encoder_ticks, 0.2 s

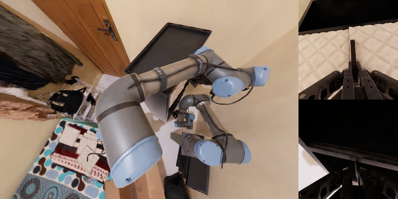R joints -80 -209 -92 49 131 -62, 316 -204 314, 12 68 -72, 98 -20 -2, 11. L joints -142 -122 -70 -94 129 65, 428 -189 1071, 36 56 -75, -84 55 0, 12. Camera 71 -20 1598, 31 15 -94, 18 -98 -10
1141,-331,1000,2611,3533,1342,11,432,657,1255,981,3517,2784,12

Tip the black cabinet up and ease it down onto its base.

1147,-335,1007,2611,3539,1345,10,427,658,1248,980,3531,2777,0
